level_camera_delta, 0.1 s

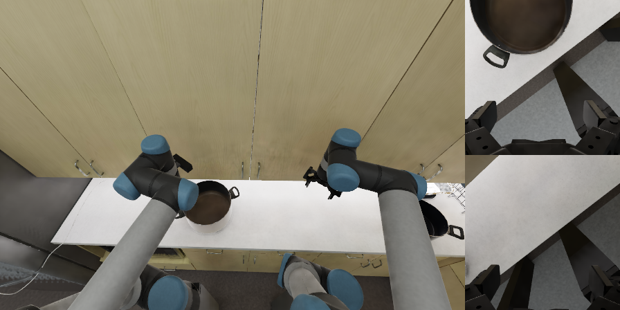R 339 677 417, 0 100 -4, 76 -2 -65, 85. L -245 672 404, 0 100 -1, 77 -1 -64, 85. Camera 1161, -2 73 68, 100 2 0

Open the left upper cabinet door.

R495501502501498500460 L497499495499498499465
